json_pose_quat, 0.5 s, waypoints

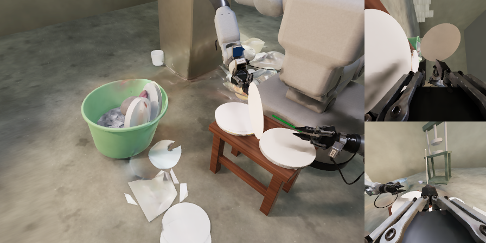R 301 -89 165, 64 77 -4, 76 -64 -14, 2. L 281 125 100, 49 -87 1, 0 1 100, 24. Camera 1022 328 698, -51 -56 -65, -74 67 0
{"right": {"position": [0.301, -0.089, 0.165], "rotation": [0.338, -0.674, -0.260, -0.603], "gripper": 0.002}, "left": {"position": [0.281, 0.125, 0.100], "rotation": [0.686, 0.682, 0.180, 0.180], "gripper": 0.024}}

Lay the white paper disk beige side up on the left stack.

{"right": {"position": [0.299, -0.073, 0.120], "rotation": [0.631, -0.705, 0.113, -0.303], "gripper": 0.000}, "left": {"rotation": [0.686, 0.682, 0.179, 0.180]}}
